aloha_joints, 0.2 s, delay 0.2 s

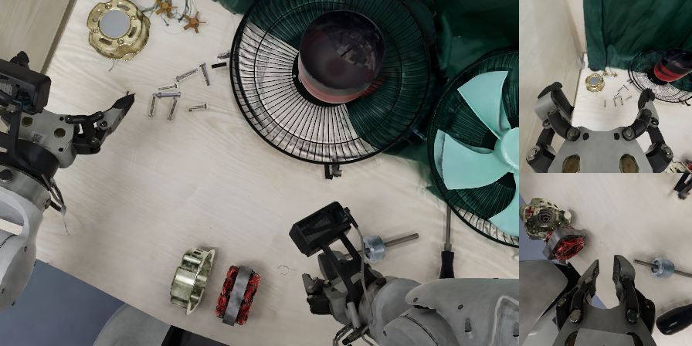R joints 27 -71 -72 -122 34 7 -12, 256 -70 67, 9 51 -86, 72 -63 -29, 24. L joints 118 -80 -94 -132 79 2 -23, 388 280 205, 95 -1 -31, -1 -100 0, 120. Camera 236 4 926, 15 5 -99, 32 -95 0
[2.066, -1.402, -1.634, -2.297, 1.377, 0.042, -0.400, 1.00, 0.465, -1.243, -1.255, -2.128, 0.598, 0.130, -0.204, 0.20]

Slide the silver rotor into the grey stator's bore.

[2.066, -1.402, -1.634, -2.297, 1.377, 0.042, -0.400, 1.00, 0.426, -1.194, -1.083, -2.163, 1.058, 0.376, -0.181, 0.20]
